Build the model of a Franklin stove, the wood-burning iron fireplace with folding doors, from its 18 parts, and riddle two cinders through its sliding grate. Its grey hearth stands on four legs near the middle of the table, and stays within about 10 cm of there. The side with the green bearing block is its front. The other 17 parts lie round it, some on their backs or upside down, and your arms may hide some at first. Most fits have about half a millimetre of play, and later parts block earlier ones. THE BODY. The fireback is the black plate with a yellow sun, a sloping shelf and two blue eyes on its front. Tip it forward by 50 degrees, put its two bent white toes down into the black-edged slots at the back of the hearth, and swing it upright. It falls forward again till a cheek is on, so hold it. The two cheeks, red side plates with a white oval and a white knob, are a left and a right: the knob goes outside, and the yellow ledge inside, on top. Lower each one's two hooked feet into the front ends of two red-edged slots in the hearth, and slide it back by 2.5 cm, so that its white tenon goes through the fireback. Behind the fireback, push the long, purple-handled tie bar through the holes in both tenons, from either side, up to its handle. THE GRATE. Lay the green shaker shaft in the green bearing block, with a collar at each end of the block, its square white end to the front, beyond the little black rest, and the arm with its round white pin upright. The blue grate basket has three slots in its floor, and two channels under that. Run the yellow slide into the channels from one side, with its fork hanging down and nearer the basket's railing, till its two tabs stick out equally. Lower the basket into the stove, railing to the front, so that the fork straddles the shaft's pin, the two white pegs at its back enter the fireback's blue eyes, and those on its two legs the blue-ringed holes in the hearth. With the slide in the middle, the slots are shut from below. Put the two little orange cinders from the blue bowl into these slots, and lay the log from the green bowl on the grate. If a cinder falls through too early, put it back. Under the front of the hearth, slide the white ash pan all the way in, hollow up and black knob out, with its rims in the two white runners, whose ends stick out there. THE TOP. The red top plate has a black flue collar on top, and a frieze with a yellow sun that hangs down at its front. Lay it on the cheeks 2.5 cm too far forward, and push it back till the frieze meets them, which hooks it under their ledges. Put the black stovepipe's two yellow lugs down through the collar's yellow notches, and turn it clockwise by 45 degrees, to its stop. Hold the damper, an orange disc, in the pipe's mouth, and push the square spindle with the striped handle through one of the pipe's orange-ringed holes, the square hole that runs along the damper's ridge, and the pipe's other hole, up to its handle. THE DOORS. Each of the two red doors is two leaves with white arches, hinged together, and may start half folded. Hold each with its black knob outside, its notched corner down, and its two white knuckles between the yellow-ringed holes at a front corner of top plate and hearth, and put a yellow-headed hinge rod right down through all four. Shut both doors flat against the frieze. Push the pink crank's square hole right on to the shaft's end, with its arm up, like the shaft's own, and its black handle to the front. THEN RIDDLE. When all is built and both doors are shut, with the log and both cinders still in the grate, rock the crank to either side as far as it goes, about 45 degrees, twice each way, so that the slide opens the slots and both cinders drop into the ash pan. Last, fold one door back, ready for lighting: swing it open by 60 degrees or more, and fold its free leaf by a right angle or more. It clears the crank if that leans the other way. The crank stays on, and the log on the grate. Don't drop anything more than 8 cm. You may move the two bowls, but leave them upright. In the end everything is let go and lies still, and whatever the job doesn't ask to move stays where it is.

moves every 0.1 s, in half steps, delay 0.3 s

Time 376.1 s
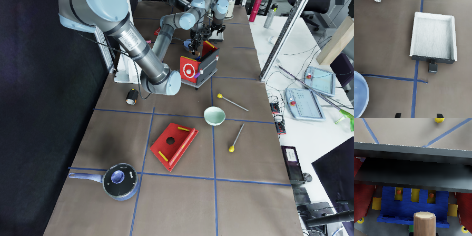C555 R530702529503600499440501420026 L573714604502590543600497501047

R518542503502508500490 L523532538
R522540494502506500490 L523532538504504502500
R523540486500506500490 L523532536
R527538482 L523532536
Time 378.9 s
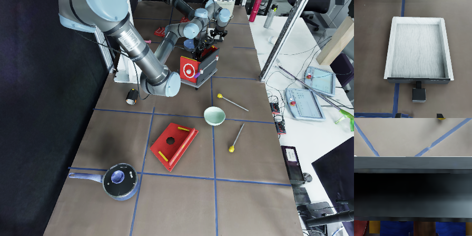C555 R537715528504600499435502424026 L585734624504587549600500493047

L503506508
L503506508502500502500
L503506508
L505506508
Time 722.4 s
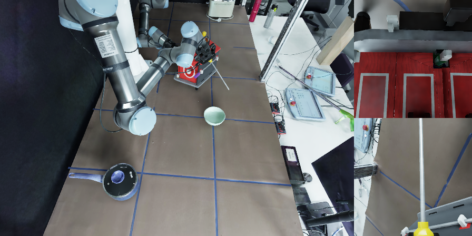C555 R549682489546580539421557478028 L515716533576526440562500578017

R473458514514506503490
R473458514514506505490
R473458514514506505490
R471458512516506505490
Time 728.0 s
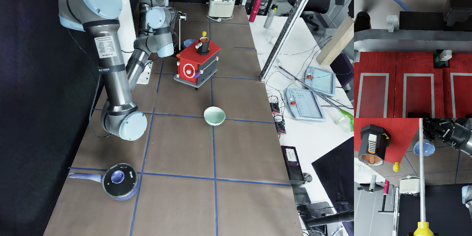C555 R503628512533538586406502535028 L515716533576526440562500578017

R498518500
R498516500
R498514500
R498514500
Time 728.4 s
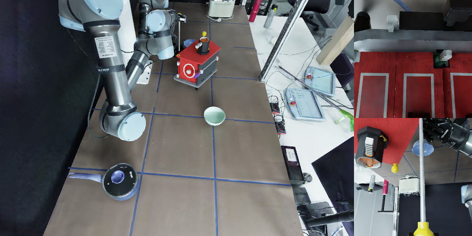C555 R502631512533537587406501535028 L515716533576526440562500578017

R498512500
R498512500
R498512500
R500510500
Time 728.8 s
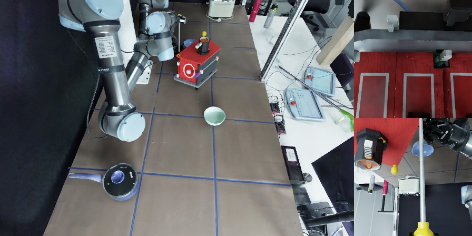C555 R502632512533537587406501535028 L515716533576526440562500578017

R500510500
R500510500
R498510500
R498510500
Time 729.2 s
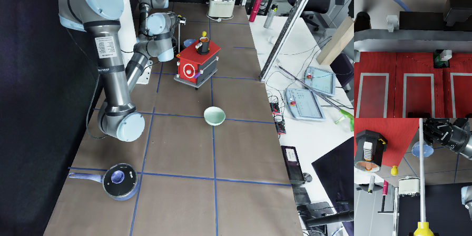C555 R502633512533537587406501535028 L515716533576526440562500578017

R498510500
R498510500
R498510500
R498508500
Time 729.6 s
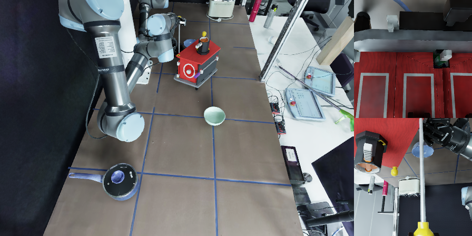C555 R502634512533537587406501535028 L515716533576526440562500578017

R498506500
R498504500
hold
hold
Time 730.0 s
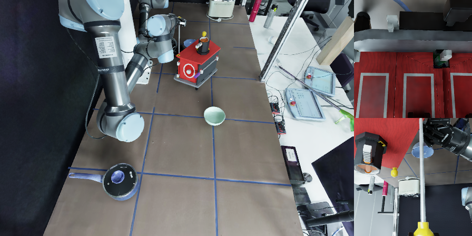C555 R502635512533537587406501535028 L515716533576526440562500578017

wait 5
R500502498
R500506498496500502490
R500506498
R500504498
R500504498
R500504498
R500506498
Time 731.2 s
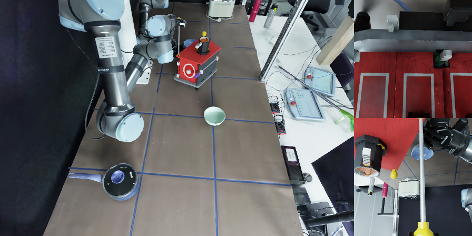C555 R502637512533539586406500535028 L515716533576526440562500578017

R500508500
R500506500
R500508500
R500510500
R500510500
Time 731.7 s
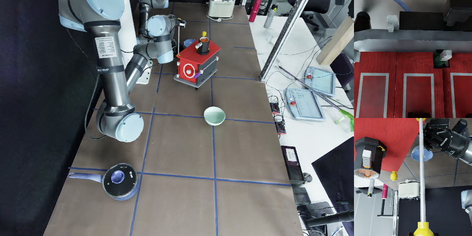C555 R502637511532539586406500535028 L515716533576526440562500578017

R500510500
R502510500
R502510500
R502510500
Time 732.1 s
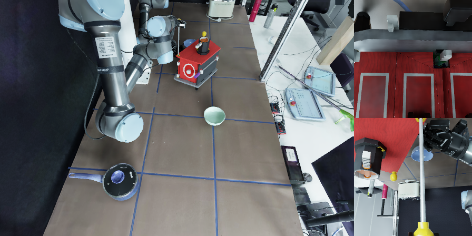C555 R502638511532539586406500535028 L515716533576526440562500578017

R500512500
R500510502
R500512502
R500512500
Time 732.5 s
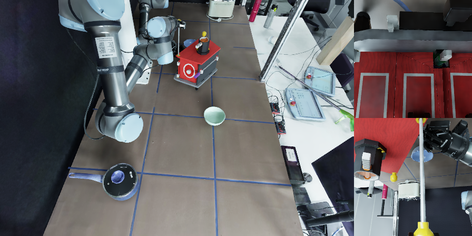C555 R502639511532539586406500535028 L515716533576526440562500578017

R500512500
R500508500
R500506500
R502504500
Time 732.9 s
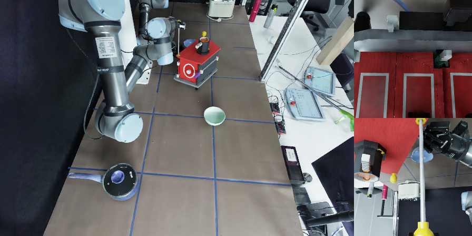C555 R502640511532539586406500535028 L515716533576526440562500578017

R502504500
hold
hold
hold
hold
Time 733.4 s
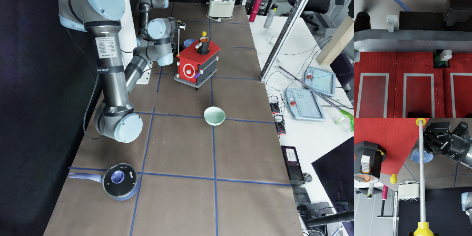C555 R502640511532539586406500535028 L515716533576526440562500578017

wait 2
R500502500
R500504500
R500510500
R498514500
R498522500
R498528500
R500532500
R500534500
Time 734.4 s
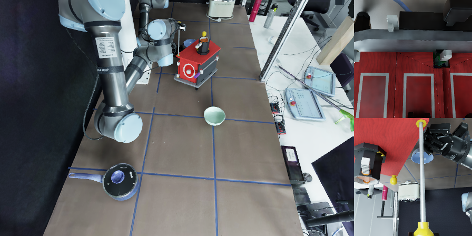C555 R502642511532539586406500535028 L515716533576526440562500578017

R500536502
R500536502
R500534502
R500532500
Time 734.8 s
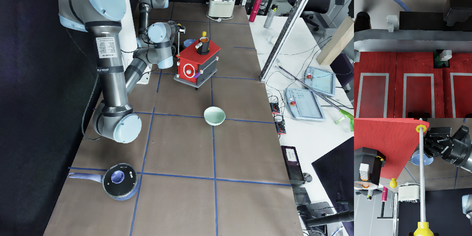C555 R502645511532539586406500535028 L515716533576526440562500578017

R500526500
R500522500
R500518500
R498516500
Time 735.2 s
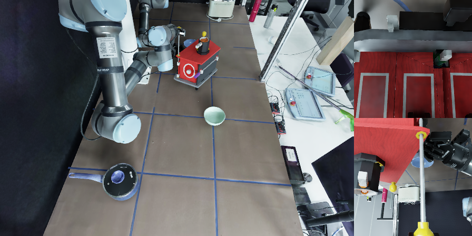C555 R502650511532539586406500535028 L515716533576526440562500578017

R498516500
R498516500
R500514500
R500514500
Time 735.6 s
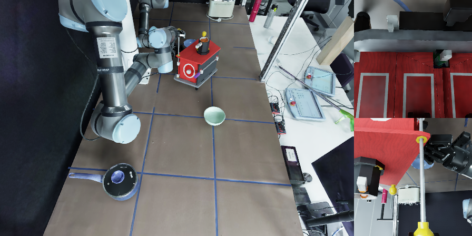C555 R502652511532539586406500535028 L515716533576526440562500578017

R500514500
R500514500
R500516500
R500516500
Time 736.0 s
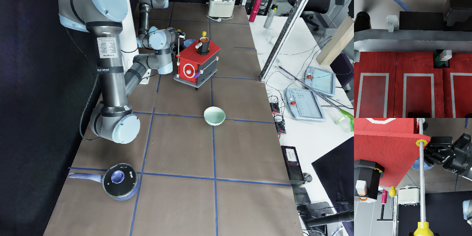C555 R502654511532539586406500535028 L515716533576526440562500578017

R500516502
R500518502
R500526502
R500534500
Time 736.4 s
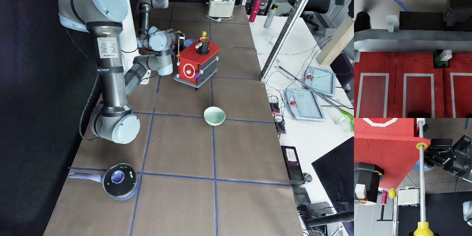C555 R502656511532539586406500535028 L515716533576526440562500578017

R498542500
R498546500
R498548500
R500548500
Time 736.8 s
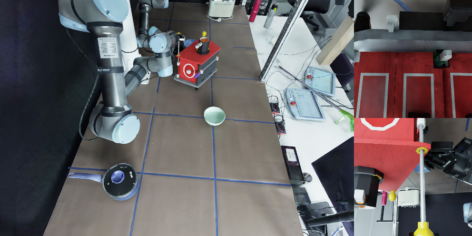C555 R502658511532539586406500535028 L515716533576526440562500578017

R500550500
R500546500
R500546500
R500546500
